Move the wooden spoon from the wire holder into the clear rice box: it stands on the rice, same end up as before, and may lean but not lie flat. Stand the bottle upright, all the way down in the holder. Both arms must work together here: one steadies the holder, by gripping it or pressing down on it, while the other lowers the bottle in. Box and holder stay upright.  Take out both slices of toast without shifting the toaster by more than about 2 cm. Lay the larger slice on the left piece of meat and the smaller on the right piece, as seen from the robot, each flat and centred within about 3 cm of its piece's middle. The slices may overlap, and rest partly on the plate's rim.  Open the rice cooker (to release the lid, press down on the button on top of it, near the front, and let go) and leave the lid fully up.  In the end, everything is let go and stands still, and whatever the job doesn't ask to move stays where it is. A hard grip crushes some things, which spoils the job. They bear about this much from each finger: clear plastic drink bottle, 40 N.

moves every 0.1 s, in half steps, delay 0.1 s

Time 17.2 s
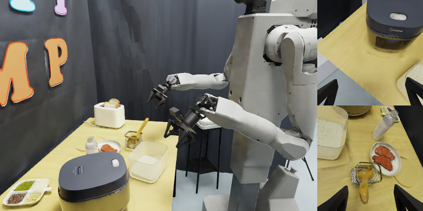C521 R491613552442556440419452533059e619595631 L512611437432564464453500588089e647622453 E500556

R535536524514482505500
R537540522516474509500
R501542520516474509500
R457540522514482507500
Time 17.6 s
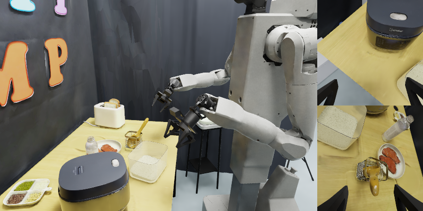C521 R498623555450560437417446514059e621591636 L512611437432564464453500588089e647622453 E500556

R439522513510488507500
R438506493504494508500
R447512479502496506500
R469516480
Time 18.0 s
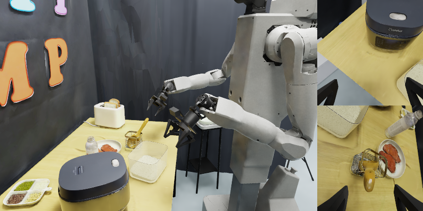C521 R486628556451561438419442507059e614592634 L512611438432564464453500588089e647622453 E500556

R479514479
R483518479
R479518483
R485506483
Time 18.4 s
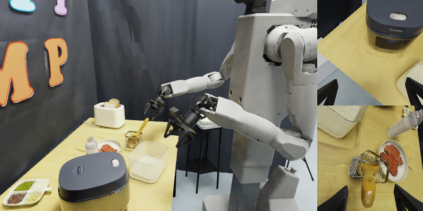C521 R483634552452562438418443506059e610595629 L512611437432564464453500588089e647622453 E500556

R487502485
R489504489
R491506489
R493504490
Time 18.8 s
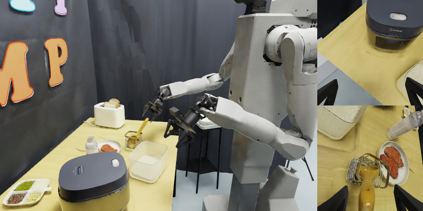C521 R482635550452561438418442506059e608597626 L512611437432564464453500588089e647622453 E500556

R491504489
R489504489
R490502491
R496498496
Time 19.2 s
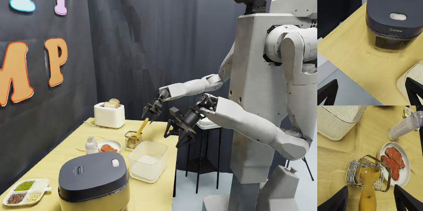C521 R480637548452561437418442506059e607598625 L512611437432564464453500588089e647622453 E500556

R498496498
R498496500
R498496500
R498496500
R498496500
R498496500
R498494500
R500496500
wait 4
R500500504
R498506508
R497508510
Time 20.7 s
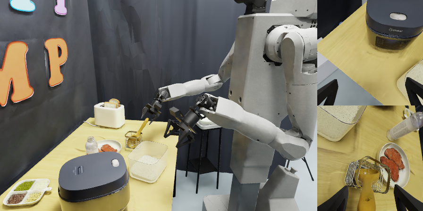C521 R480637548452561437419442506059e606598624 L512611437432564464453500588089e647622453 E500556

R500504508
hold
hold
hold
R500498500500500500460
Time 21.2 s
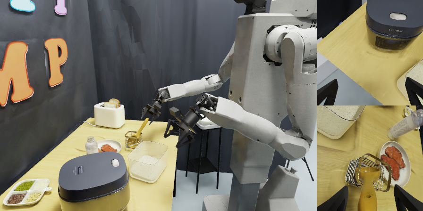C521 R480639549452561437419442506059e606598624 L512611437432564464453500588089e647622453 E500556

R500498500500500500460
R500496500500500500460
R500496500500500500475
R500498500500500500478
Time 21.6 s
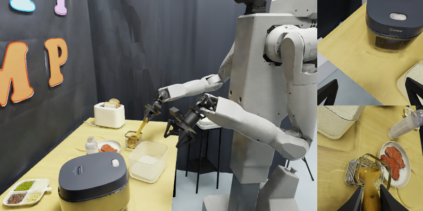C521 R480638549452561437419442506023e606598624 L512611437432564464453500588089e647622453 E500556

R500498500500500498478
R500496500500500500478
R498468500
R498440498
R494406496
R486382499
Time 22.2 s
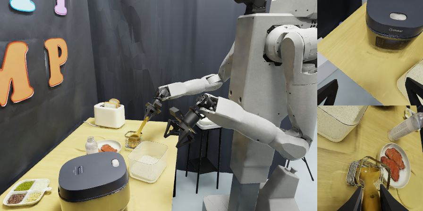C521 R481633548453562437418444506023e606597625 L512611437432564464453500588089e647622453 E500556

R486374499
R488378497
R501390488496504500490
R509396480492508496490
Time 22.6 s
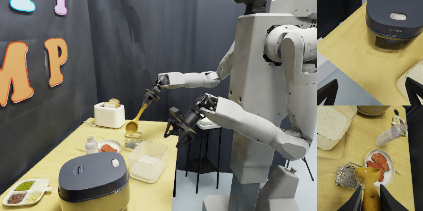C521 R478608547451561438418443508023e602593628 L512611437432564464453500588089e647622453 E500556

R526424463486516493490
R539454450483520489490
R536478456484514491490
R545512450483514489490
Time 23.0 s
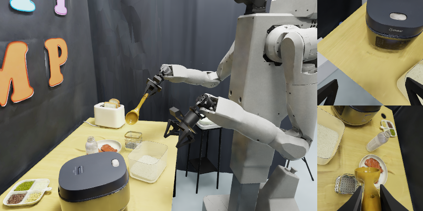C521 R482595542446557438418447522023e602594627 L512611437432564464453500588089e647622453 E500556

R545522450479520487490
R538518458483514489490
R543522450483512489490
R543524452479520489490
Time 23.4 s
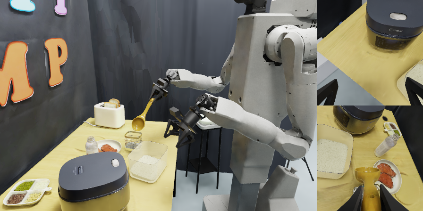C521 R490600533444555438418457537023e610602619 L512611437432564464453500588089e647622453 E500556

R534512460482516491490
R545520450481514489490
R545524448479518487490
R534514458482516491490
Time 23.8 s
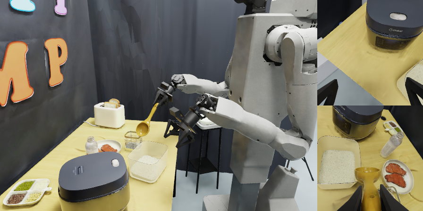C521 R496604526438550440422467552023e619610609 L512611437432564464453500588089e647622453 E500556

R543520450481514489490
R545522450479518487490
R534514460482516491490
R541528454481512489490e566520421
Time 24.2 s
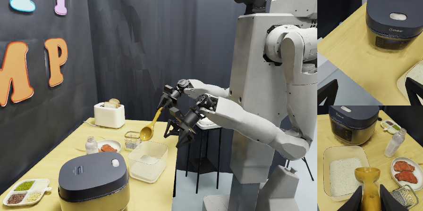C521 R504609516434547441428481566023e632617594 L512611437432564464453500588089e647622453 E500556

R538538458481516489490
R532534464482516491490
R532548462484510491490
R526556467484510493490
